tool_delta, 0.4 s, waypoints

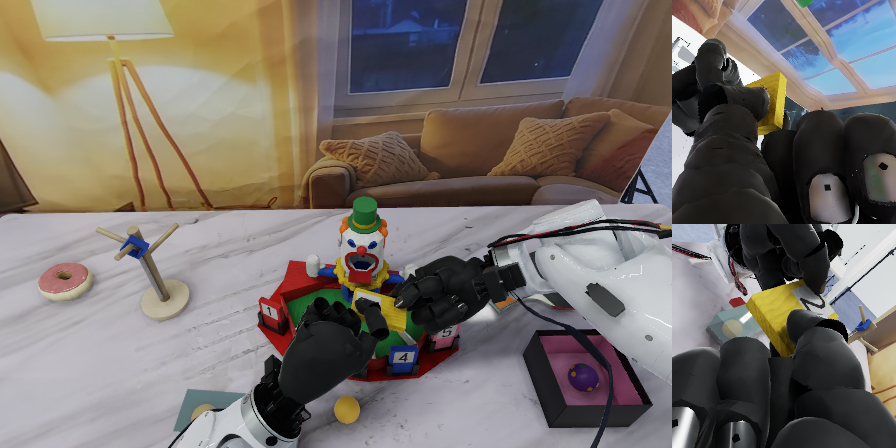R 72 479 340, -92 -21 -34, 21 -98 3, 7, tips -48 -120 187, -38 -134 192, -50 -116 104, -25 -109 113, -14 -106 107. L 31 465 320, 63 16 76, 22 -98 3, 9, tips -13 127 204, -4 132 198, -23 116 122, -2 109 119, 11 106 111. Camera 695, -1 69 72, 100 1 0

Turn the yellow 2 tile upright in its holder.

R501500500500500500493 L500501500500500500517t496496502i498508506
